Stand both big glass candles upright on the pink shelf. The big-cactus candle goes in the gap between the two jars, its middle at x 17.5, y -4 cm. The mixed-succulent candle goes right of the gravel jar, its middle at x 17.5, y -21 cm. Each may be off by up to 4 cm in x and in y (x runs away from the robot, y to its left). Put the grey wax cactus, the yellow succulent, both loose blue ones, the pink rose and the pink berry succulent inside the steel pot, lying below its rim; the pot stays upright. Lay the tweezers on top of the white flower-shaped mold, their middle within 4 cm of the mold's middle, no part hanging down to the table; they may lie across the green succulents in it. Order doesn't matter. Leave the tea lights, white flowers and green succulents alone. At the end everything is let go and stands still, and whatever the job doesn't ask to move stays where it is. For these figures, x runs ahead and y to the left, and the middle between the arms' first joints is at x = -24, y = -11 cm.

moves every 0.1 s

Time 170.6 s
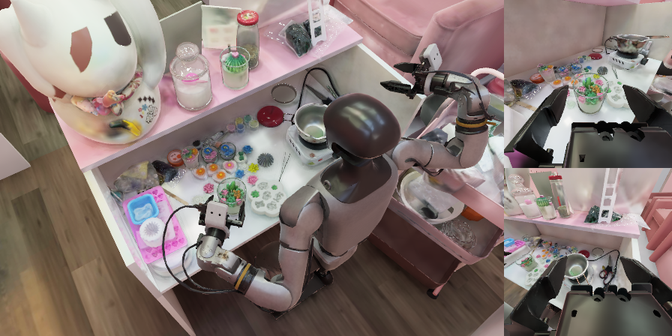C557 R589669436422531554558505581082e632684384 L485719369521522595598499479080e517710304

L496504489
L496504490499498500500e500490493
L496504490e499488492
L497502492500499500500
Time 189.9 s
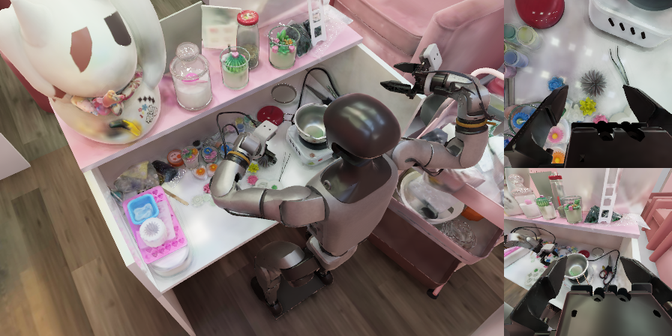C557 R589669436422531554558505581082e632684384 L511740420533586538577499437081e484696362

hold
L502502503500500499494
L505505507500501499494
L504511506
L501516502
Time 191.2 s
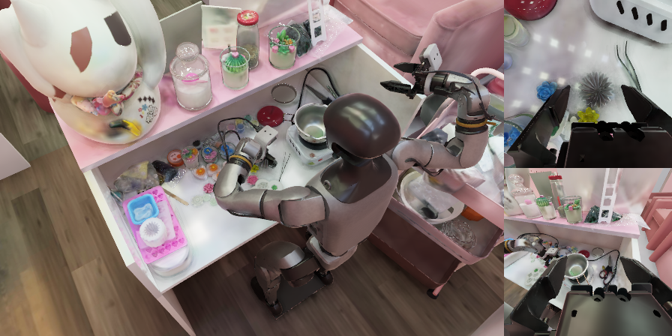C557 R589669436422531554558505581082e632684384 L512749422534586539577498436075e486700363

L500509499
L500507499
L500505499
L500503499
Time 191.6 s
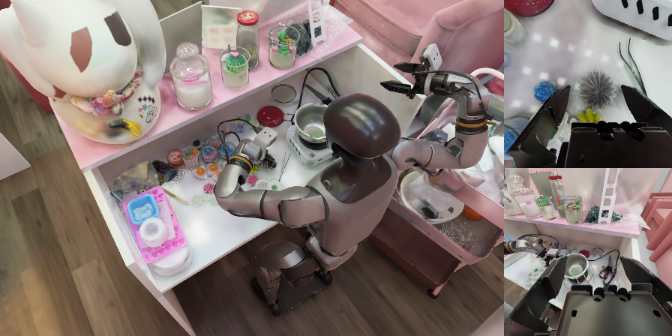C557 R589669436422531554558505581082e632684384 L512750422534586539577498436075e487701363

L501503499
L501502499
L500502499
L500503498
L500502499
L500502499
L500502499
L500502499
L500502499
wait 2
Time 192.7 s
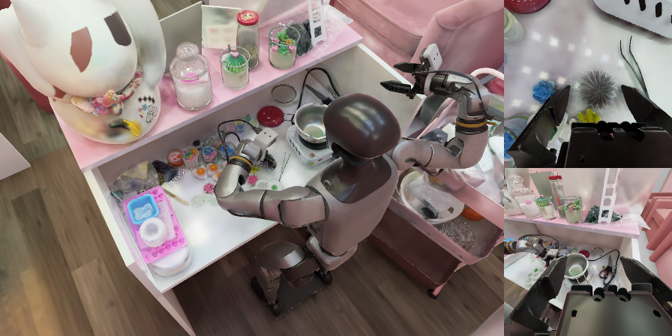C557 R589669436422531554558505581082e632684384 L512751421534586538577498436075e487701363

hold
hold
hold
L500500500500500500460
L500500500500500500460
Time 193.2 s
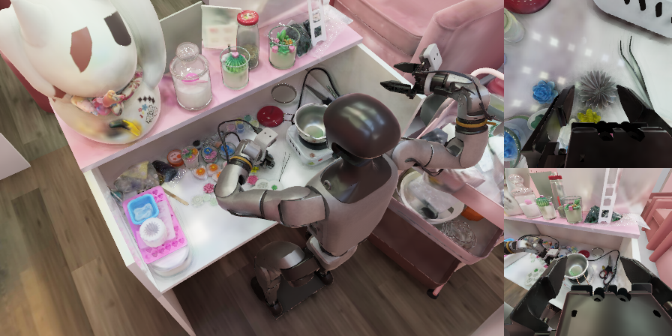C557 R589669436422531554558505581082e632684384 L512751421534586538577498436056e487701363

L500500500500500500460
L500500500500500500460
L500500500500500500460
L500500500500500500460
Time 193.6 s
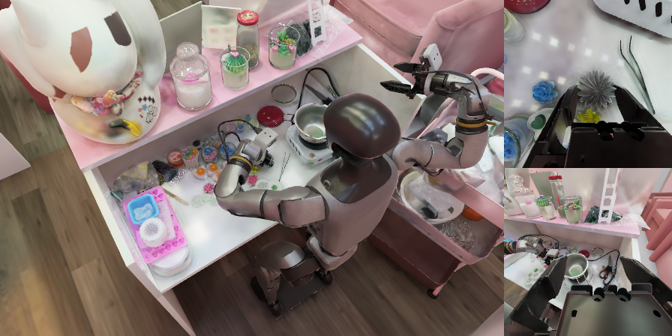C557 R589669436422531554558505581082e632684384 L512751421534586538577498436051e487700363

L500492500
L500484500
L504467502499502500490
L508455505498503499490
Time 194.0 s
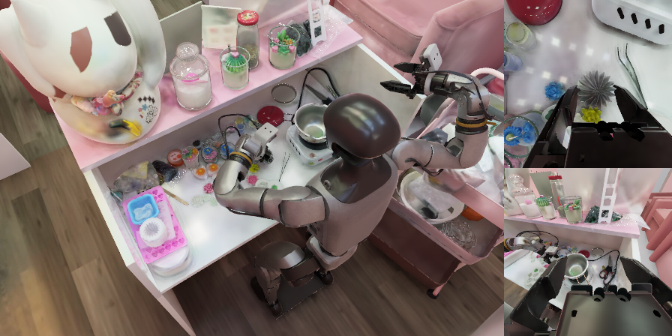C557 R589669436422531554558505581082e632684384 L512743423532587538576501435051e486696365

L514447506496505499490
L518446505495506499490
L523445504495506499490
L522448503494504500490
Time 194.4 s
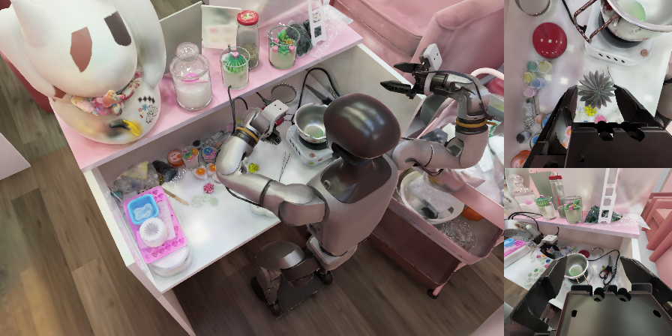C557 R589669436422531554558505581082e632684384 L518723426533588533570501429051e489684374

L528451505494504501490
L532454507494503501490
L534473510494501502490
L533488512494500502490
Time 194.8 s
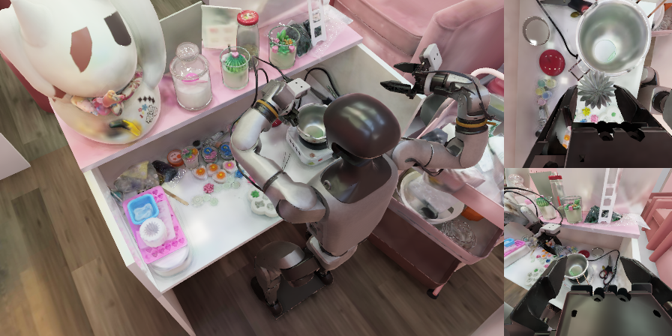C557 R589669436422531554558505581082e632684384 L531708430532591527565500424051e498671383

L527498511495500501490
L522504513496498502490
L524511516497499503490
L519511513498499503490
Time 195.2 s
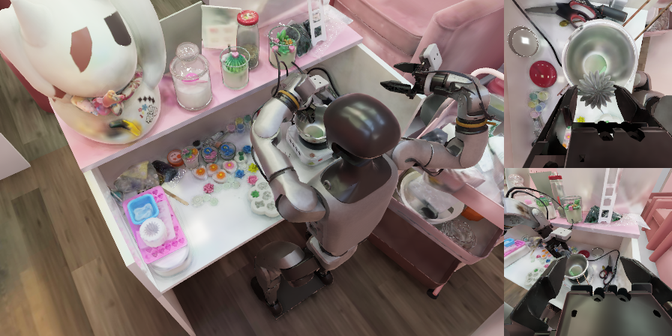C557 R589669436422531554558505581082e632684384 L541710433531592522563497423051e509670389

L515515512498498504490
L517520511498498504490
L515518509498498504490
L505520508499497503490
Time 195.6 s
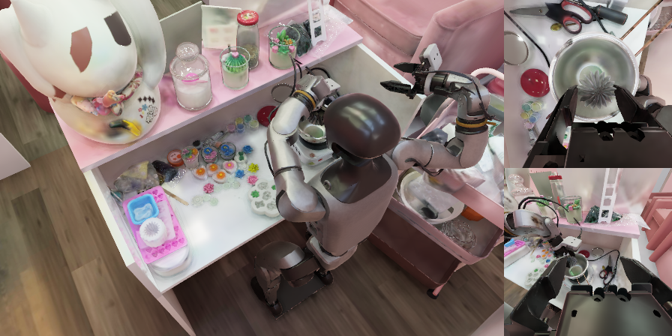C557 R589669436422531554558505581082e632684384 L550716437528594519563497422051e520672392

L499521507500497503490
L501524504
L499516503
L497513503
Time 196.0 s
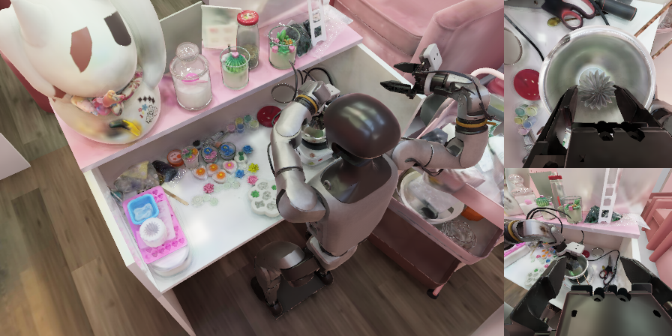C557 R589669436422531554558505581082e632684384 L551722438527595519564497423051e523676392

L496512502
L496513501
L496511501
L497509501
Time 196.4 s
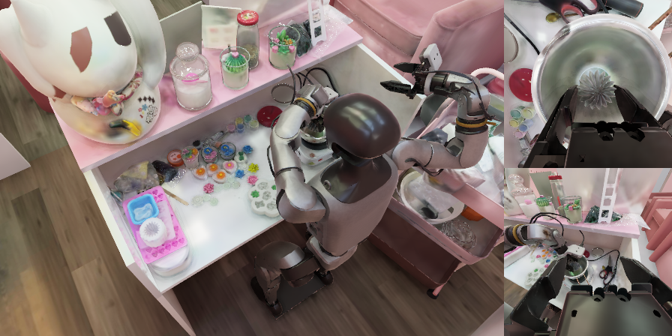C557 R589669436422531554558505581082e632684384 L551726438526595519565497424051e522678392

L497509501
L498509500
L498509500
L497508500
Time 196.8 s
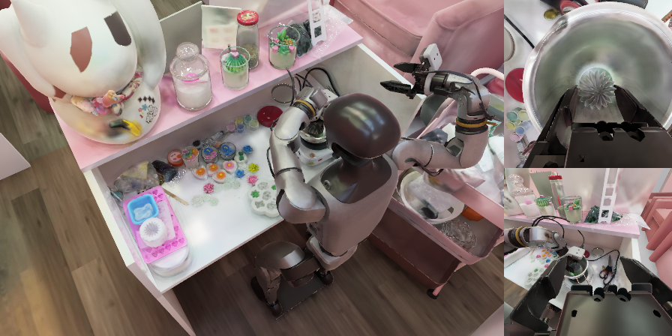C557 R589669436422531554558505581082e632684384 L550729438526595519565497424051e522680392

L498505500
L498503500
L497502501
L498502500
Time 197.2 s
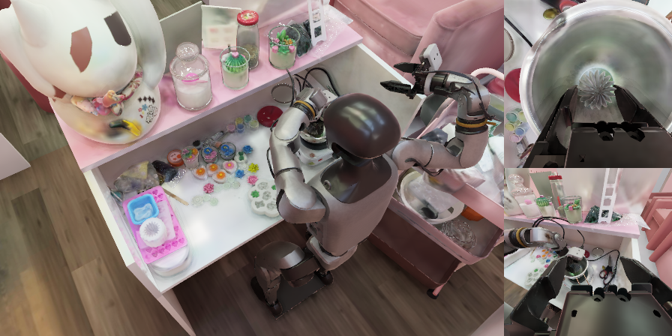C557 R589669436422531554558505581082e632684384 L551729438526595519565498424051e522680392

L497502500
L497502500
L498502500
L497502500
L497502500
L497501500
L497502500
L497502500
L497502500
L497501500
L497501500
L497502500
L497502500
L497502500
L497501500
L497502500
L497502500
L497501500
L497501500
L497502500
L497502500
L497501500499500501514
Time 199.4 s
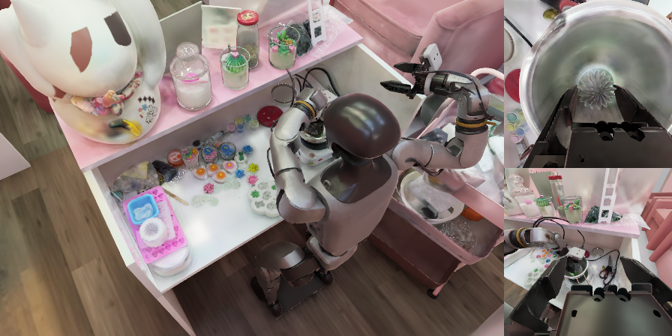C557 R589669436422531554558505581082e632684384 L551729438526595519564498424052e522680392

L497501500499500501512
L497501500500500501510
L497502500
L497502500
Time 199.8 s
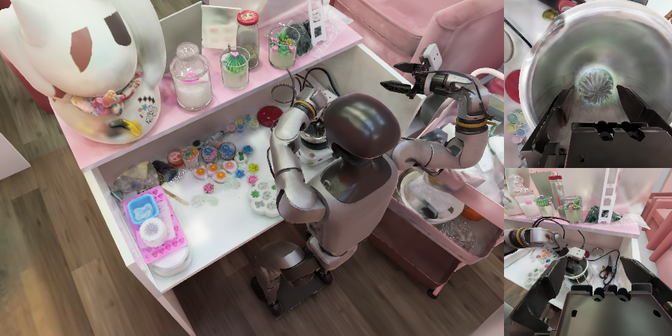C557 R589669436422531554558505581082e632684384 L551729438526595519564498423062e522680392

L497502500
L497491500
L498481500
L499467499
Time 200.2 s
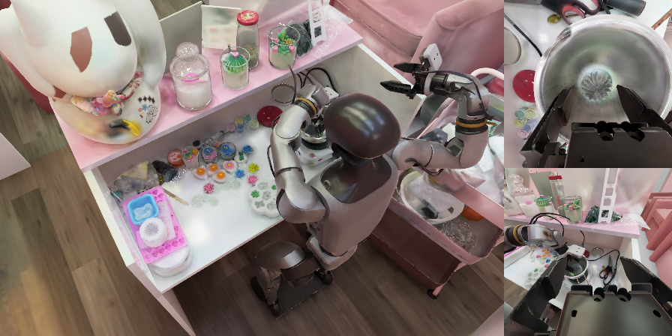C557 R589669436422531554558505581082e632684384 L551725439525595520563500423062e522677392

L500460498
L487461494498498498500
L475465490498499497500
L466479484497501498500
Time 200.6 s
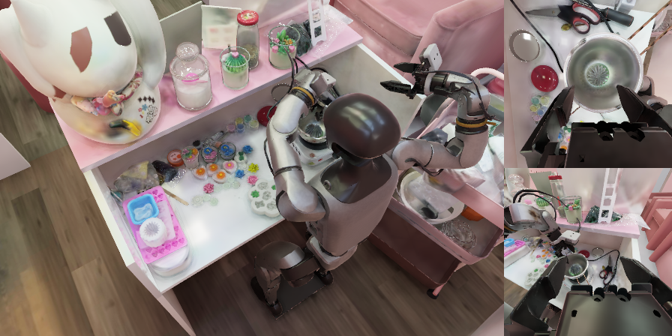C557 R589669436422531554558505581082e632684384 L544711438526594521565499424062e518669391

L467488480498502499500
L475496483498502499500
L474503482498502499500
L473508482498502499500
